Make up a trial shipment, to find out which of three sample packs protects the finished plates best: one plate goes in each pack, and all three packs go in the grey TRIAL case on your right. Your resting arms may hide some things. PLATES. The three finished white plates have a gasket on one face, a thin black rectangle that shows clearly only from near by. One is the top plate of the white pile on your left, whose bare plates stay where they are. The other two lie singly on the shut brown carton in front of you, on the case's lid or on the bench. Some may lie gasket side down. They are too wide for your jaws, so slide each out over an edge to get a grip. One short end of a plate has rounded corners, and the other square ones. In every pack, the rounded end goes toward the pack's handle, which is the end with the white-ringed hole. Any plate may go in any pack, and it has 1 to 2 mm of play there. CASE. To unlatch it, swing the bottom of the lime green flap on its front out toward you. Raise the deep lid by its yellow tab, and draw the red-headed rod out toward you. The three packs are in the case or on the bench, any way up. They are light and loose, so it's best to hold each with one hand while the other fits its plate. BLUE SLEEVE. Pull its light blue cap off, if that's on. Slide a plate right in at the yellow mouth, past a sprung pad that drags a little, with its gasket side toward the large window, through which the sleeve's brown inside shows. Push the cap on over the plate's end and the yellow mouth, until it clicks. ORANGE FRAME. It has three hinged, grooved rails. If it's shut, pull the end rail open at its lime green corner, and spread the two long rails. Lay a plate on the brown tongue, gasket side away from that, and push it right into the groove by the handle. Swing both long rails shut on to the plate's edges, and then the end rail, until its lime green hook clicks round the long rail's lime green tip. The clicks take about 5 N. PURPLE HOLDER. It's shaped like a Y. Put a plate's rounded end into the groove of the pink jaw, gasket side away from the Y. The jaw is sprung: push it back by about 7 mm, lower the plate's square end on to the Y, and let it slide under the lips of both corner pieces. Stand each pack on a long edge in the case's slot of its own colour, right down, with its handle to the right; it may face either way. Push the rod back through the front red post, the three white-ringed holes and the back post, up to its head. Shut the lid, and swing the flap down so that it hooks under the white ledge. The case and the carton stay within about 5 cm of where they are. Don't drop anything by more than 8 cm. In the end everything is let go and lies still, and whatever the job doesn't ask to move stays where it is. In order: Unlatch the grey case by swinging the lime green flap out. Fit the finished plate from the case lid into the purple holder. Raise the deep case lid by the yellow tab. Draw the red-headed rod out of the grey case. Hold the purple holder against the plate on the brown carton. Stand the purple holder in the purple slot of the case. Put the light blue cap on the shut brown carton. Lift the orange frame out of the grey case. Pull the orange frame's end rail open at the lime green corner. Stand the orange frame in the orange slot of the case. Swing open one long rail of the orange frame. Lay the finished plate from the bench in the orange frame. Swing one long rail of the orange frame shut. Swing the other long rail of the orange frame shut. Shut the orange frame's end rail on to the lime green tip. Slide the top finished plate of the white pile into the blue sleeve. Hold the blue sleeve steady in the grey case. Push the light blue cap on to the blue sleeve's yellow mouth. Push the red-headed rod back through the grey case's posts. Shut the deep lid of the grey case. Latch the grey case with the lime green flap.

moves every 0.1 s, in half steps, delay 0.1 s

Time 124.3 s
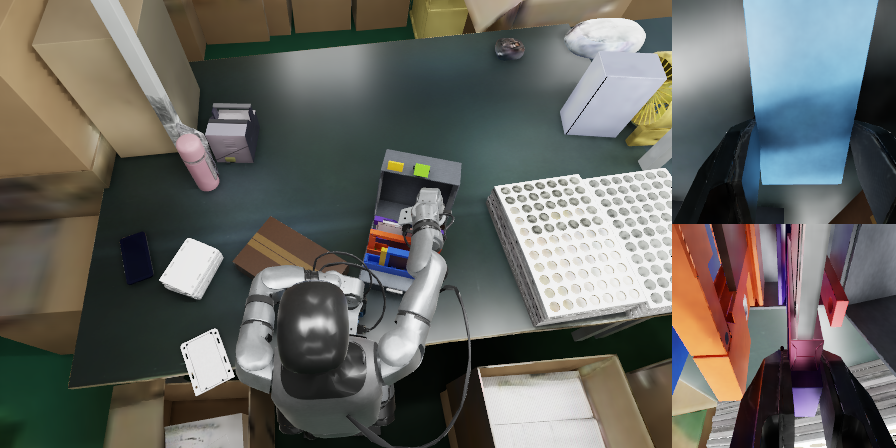C561 R564751377530595496524496597014e542696333 L503777330501600498401501512048e459715329

R500512500 L498504494
R500510500 L498504494
R500512500 L498504494
R502512500 L498504494
